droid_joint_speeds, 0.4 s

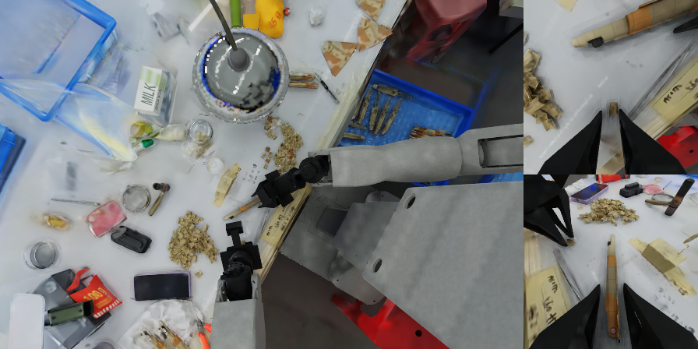R joints 16 -15 31 97 11 -18 27, 365 69 14, 42 70 -58, 86 -51 0, 35. L joints 25 61 -77 -110 55 49 -11, 336 215 13, 12 -15 -98, -76 -65 1, 26. Camera 358 54 868, 4 -7 -100, -87 -49 0

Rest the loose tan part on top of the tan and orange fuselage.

[0.13, -0.12, -0.08, 0.33, -0.04, -0.15, 0.06, 0.60, 0.14, 0.01, -0.17, 0.00, 0.09, -0.06, -0.08, 0.96]
